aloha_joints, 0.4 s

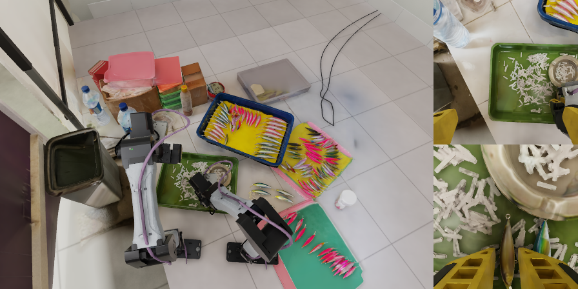R joints 47 87 41 -30 11 36, 211 26 19, 30 3 -95, 17 -99 2, 21. L joints 14 76 97 -84 5 12, 267 199 308, 45 2 -89, 1 -100 -1, 94. Camera -84 -6 994, 50 2 -87, 6 -100 1
[0.240, 1.330, 1.692, -1.470, 0.094, 0.208, 1.00, 0.813, 1.523, 0.708, -0.523, 0.198, 0.620, 0.22]

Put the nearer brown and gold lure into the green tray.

[0.240, 1.330, 1.692, -1.470, 0.094, 0.208, 1.00, 0.818, 1.518, 0.699, -0.457, 0.230, 0.626, 0.21]
